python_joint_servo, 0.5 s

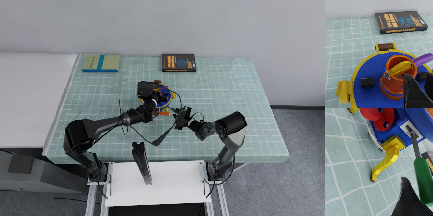R joints 24 100 -18 -12 -54 -46, 311 -110 92, 77 53 -36, 60 -37 71, 32. L joints -62 92 -68 70 46 -92, 347 14 249, 86 -16 -49, -17 -98 1, 18. Camera -194 -8 968, 52 -2 -85, -1 -100 2
right.servo_j([0.421, 1.743, -0.319, -0.214, -0.948, -0.806])
right.gripper.move(0.032)
left.servo_j([-1.076, 1.608, -1.187, 1.230, 0.800, -1.607])
left.gripper.move(0.018)

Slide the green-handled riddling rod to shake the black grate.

right.servo_j([0.441, 1.803, -0.379, -0.191, -0.970, -0.808])
right.gripper.move(0.033)
left.gripper.move(0.017)
